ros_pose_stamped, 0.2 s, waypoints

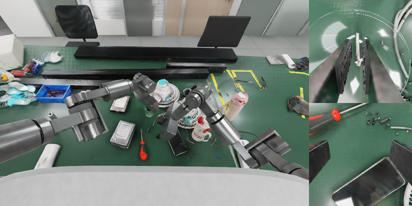R 448 -34 111, 11 35 -93, 96 -27 1, 74. L 637 28 42, 14 -15 -98, -71 -70 1, 12. Base. Head 0 52. Camera 59 2 821, 63 0 -77, 1 -100 1
right_pose: {position: {x: 0.4480, y: -0.0337, z: 0.1109}, orientation: {x: -0.782, y: -0.594, z: -0.153, w: 0.108}}
right_gripper: {position: 0.0737}
left_pose: {position: {x: 0.6368, y: 0.0284, z: 0.0416}, orientation: {x: 0.917, y: -0.384, z: 0.096, w: 0.044}}
left_gripper: {position: 0.0121}
base: {forward: 0.0000, left: 0.0000, turn_left: 0.000}
head: {pan: 0.001, tilt: 0.908}

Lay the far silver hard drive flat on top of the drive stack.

right_pose: {position: {x: 0.4479, y: -0.0338, z: 0.1108}, orientation: {x: -0.783, y: -0.594, z: -0.153, w: 0.107}}
right_gripper: {position: 0.0721}
left_pose: {position: {x: 0.6366, y: 0.0284, z: 0.0415}, orientation: {x: 0.918, y: -0.383, z: 0.095, w: 0.044}}
left_gripper: {position: 0.0179}
head: {pan: 0.000, tilt: 0.907}
